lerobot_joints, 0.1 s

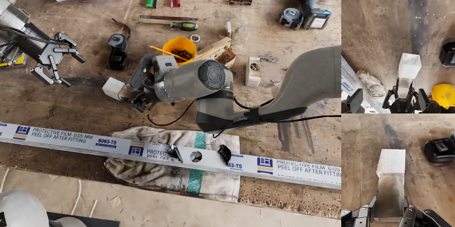R joints 154 -86 -116 -110 -120 158 30, 463 204 27, 21 67 -71, 95 -30 0, 45. L joints 36 13 -15 -129 -30 118 -39, 458 361 139, -10 -57 -82, 98 -18 0, 89. Camera 77 7 698, 44 9 -89, 12 -99 -5
{"right_j1.pos": 154.3, "right_j2.pos": -86.3, "right_j3.pos": -116.5, "right_j4.pos": -110.1, "right_j5.pos": -119.6, "right_j6.pos": 158.3, "right_j7.pos": 30.2, "right_grip.pos": 50, "left_j1.pos": 36.4, "left_j2.pos": 13.2, "left_j3.pos": -15.3, "left_j4.pos": -128.6, "left_j5.pos": -30.1, "left_j6.pos": 117.9, "left_j7.pos": -39.5, "left_grip.pos": 100}

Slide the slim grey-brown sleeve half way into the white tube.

{"right_j1.pos": 156.3, "right_j2.pos": -86.5, "right_j3.pos": -116.7, "right_j4.pos": -107.8, "right_j5.pos": -116.6, "right_j6.pos": 159.0, "right_j7.pos": 27.5, "right_grip.pos": 5, "left_j1.pos": 36.4, "left_j2.pos": 13.2, "left_j3.pos": -15.3, "left_j4.pos": -128.6, "left_j5.pos": -30.1, "left_j6.pos": 117.9, "left_j7.pos": -39.5, "left_grip.pos": 100}
